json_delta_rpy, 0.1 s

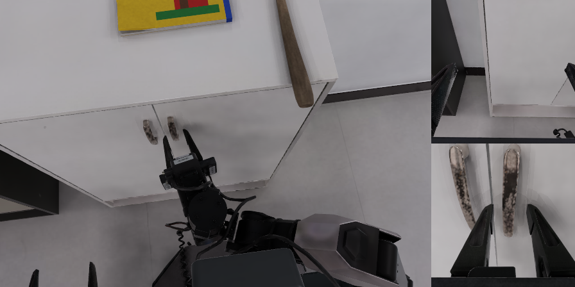R 334 74 -120, 97 22 -8, 22 -98 -1, 33. L 128 334 -257, 99 0 -15, 1 -100 5, 106. Camera 105 30 544, 30 -4 -95, -13 -99 0

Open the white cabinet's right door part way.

{"right": {"position": {"x": 0.1, "y": -0.5, "z": 0.9}, "rotation": {"roll": 0.4, "pitch": -0.1, "yaw": 0.1}}}
